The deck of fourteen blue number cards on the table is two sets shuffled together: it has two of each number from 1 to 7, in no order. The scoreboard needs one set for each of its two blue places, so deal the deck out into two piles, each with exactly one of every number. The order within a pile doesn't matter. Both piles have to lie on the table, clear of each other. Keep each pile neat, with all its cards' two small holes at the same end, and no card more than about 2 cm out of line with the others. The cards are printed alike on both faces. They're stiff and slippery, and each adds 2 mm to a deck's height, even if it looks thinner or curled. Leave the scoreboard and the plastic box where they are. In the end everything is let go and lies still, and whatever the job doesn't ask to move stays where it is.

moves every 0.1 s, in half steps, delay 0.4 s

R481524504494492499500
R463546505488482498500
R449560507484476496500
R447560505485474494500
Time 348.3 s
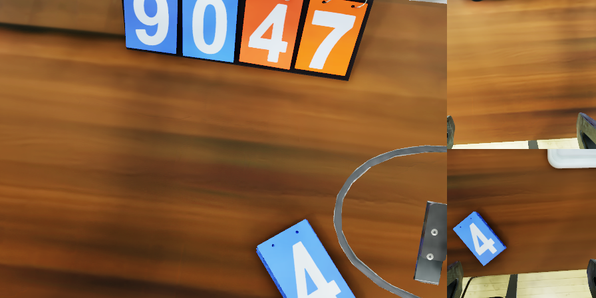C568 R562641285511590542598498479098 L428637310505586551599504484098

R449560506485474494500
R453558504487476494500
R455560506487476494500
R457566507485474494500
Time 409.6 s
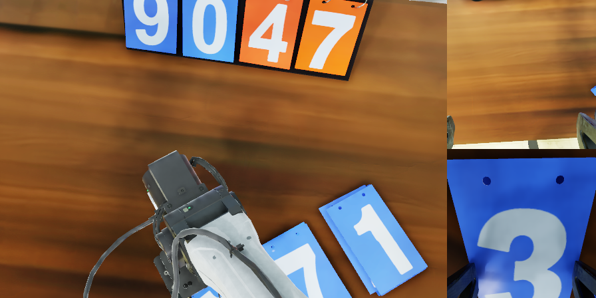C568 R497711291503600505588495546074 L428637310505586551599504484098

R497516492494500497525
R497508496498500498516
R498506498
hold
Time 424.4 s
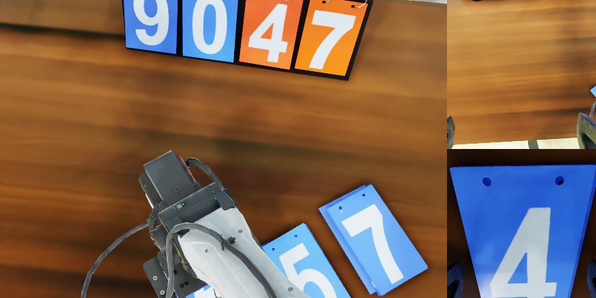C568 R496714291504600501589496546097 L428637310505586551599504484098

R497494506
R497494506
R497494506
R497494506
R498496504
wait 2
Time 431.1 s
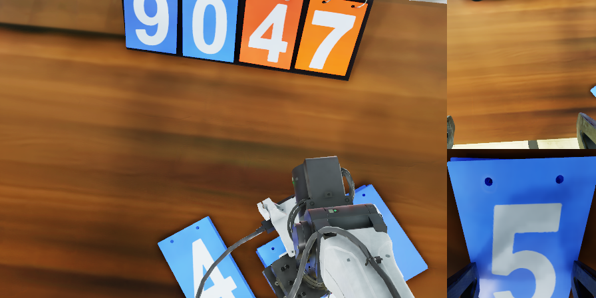C568 R531712288503600503588496546072 L428637310505586551599504484098

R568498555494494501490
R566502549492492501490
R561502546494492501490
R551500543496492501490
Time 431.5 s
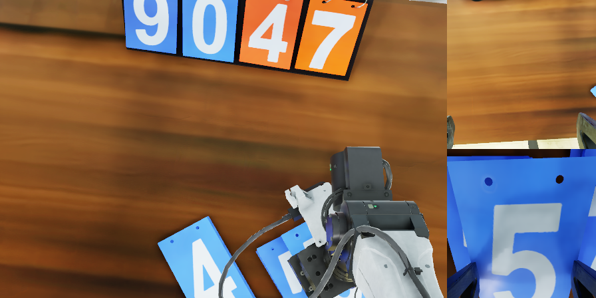C568 R540706291503600507590494543072 L428637310505586551599504484098

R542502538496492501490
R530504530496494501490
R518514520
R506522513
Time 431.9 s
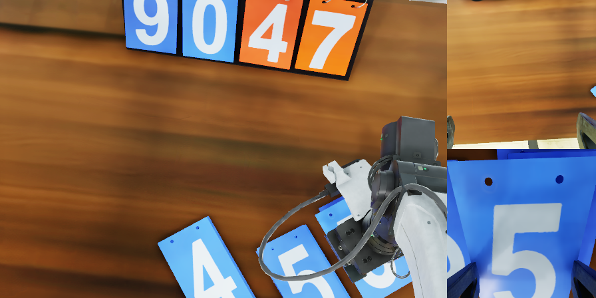C568 R552706298504600503590495543072 L428637310505586551599504484098

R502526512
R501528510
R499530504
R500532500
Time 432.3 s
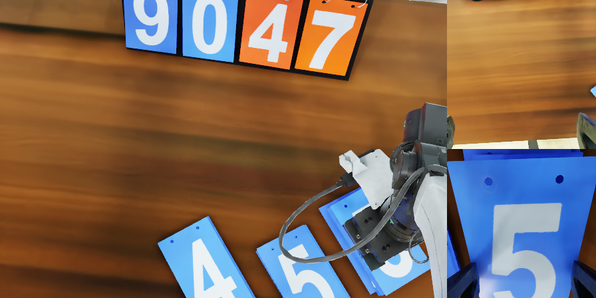C568 R556706301503600502589496545072 L428637310505586551599504484098

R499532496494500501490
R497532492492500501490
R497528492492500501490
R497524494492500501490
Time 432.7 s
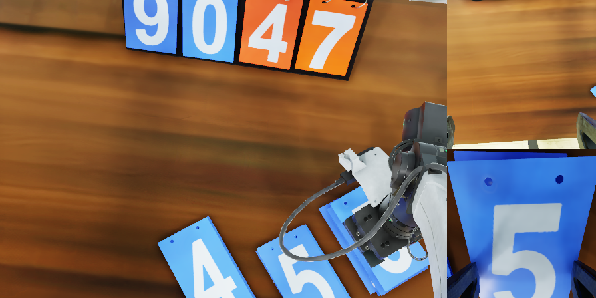C568 R557708303504600504589495546072 L428637310505586551599504484098

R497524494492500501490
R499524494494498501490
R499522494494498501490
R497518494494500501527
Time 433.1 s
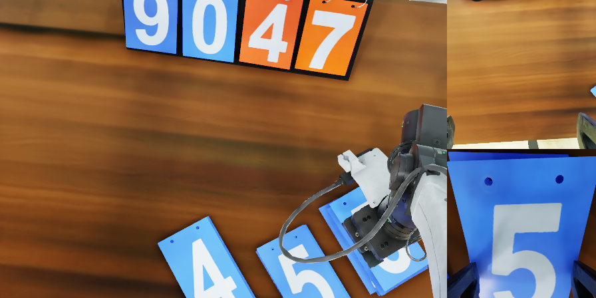C568 R557709303504600504589495546072 L428637310505586551599504484098

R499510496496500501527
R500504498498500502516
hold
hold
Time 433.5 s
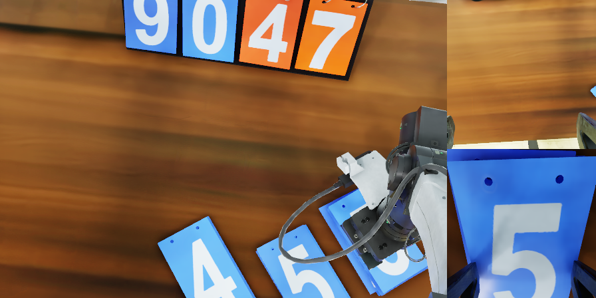C568 R557711302503600502589496546077 L428637310505586551599504484098

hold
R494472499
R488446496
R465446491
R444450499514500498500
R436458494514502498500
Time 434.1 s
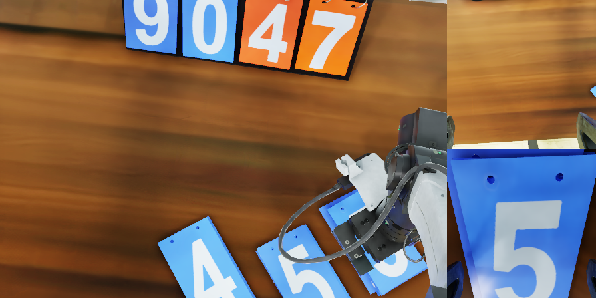C568 R557712301503600500589497546097 L428637310505586551599504484098

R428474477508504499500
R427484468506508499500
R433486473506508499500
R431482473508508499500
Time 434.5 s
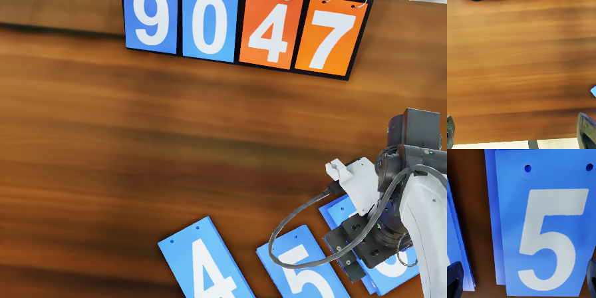C568 R551708298503600498588499548097 L428637310505586551599504484098

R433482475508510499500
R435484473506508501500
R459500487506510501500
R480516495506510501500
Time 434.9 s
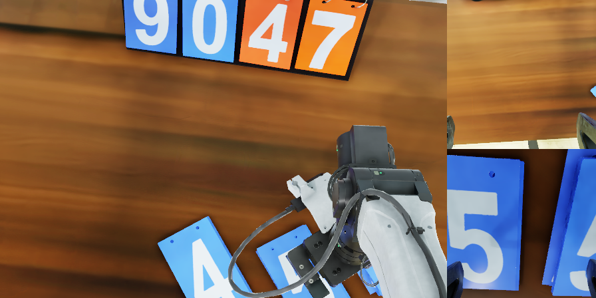C568 R540707292503600498587498549097 L428637310505586551599504484098

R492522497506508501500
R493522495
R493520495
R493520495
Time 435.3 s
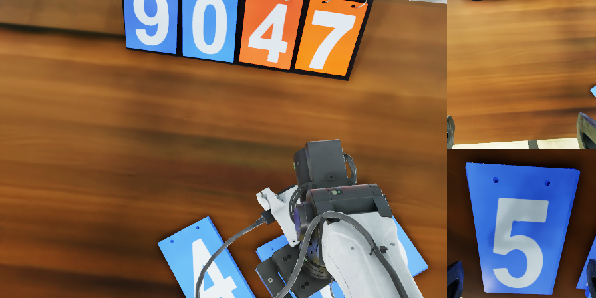C568 R531708289504600499587497548097 L428637310505586551599504484098

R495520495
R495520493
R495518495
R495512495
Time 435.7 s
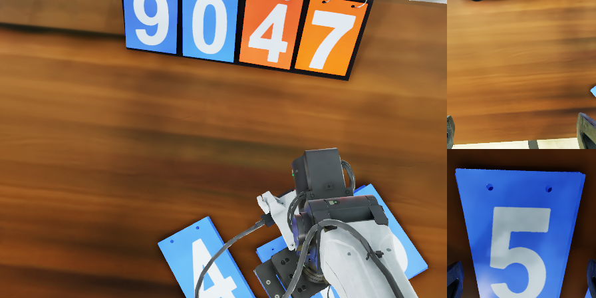C568 R531712289503600502588496547097 L428637310505586551599504484098

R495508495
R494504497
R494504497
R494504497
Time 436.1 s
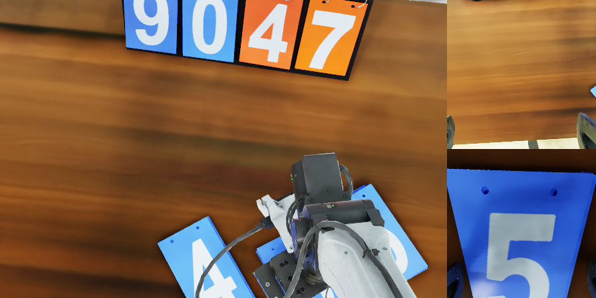C568 R531715289503600501588496547097 L428637310505586551599504484098

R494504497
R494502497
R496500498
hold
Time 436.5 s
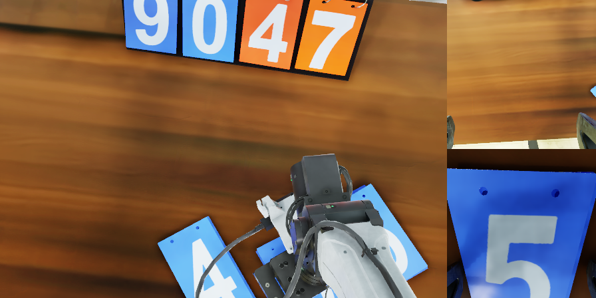C568 R531715289503600501588496547097 L428637310505586551599504484098

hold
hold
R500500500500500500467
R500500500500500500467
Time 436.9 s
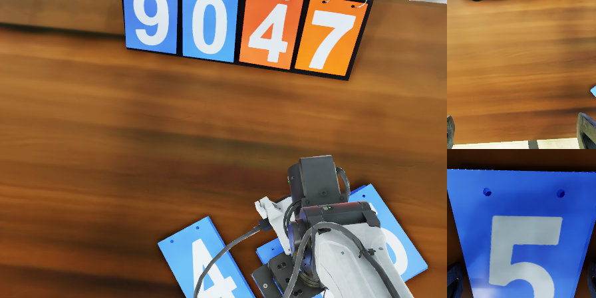C568 R531716289504600501589496546097 L428637310505586551599504484098

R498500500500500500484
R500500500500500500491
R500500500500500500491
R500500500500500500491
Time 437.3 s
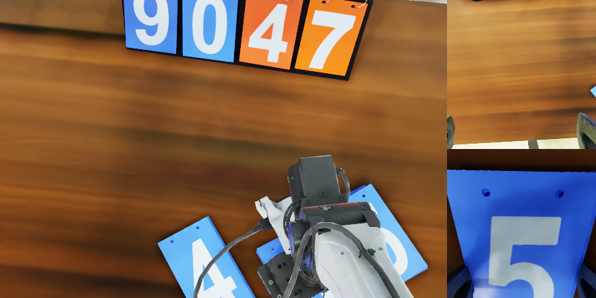C568 R531716289504600501589496546081 L428637310505586551599504484098

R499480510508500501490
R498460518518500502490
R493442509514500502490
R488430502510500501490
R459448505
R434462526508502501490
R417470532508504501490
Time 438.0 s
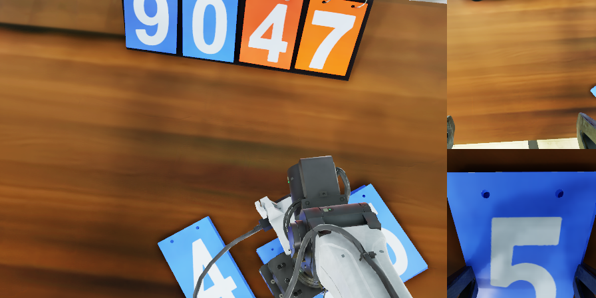C568 R530714289504600503589495546075 L428637310505586551599504484098

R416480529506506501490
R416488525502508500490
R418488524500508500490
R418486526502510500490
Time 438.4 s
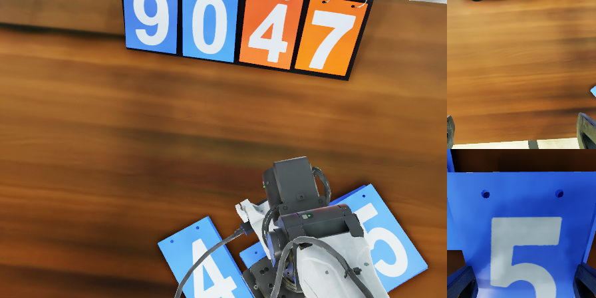C568 R523709287503600503587495548075 L428637310505586551599504484098

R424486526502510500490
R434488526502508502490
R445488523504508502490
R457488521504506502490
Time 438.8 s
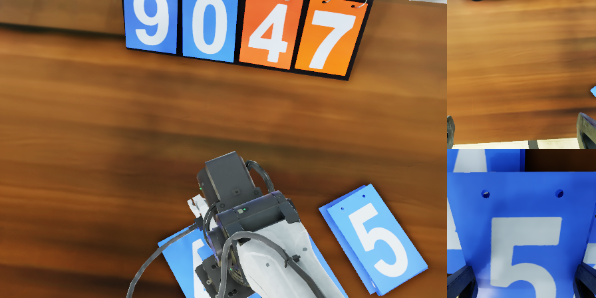C568 R509709288504600502587496549075 L428637310505586551599504484098

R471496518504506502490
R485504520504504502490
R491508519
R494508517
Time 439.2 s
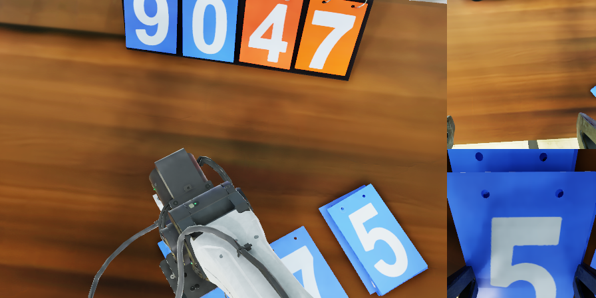C568 R499709289504600501588496548075 L428637310505586551599504484098

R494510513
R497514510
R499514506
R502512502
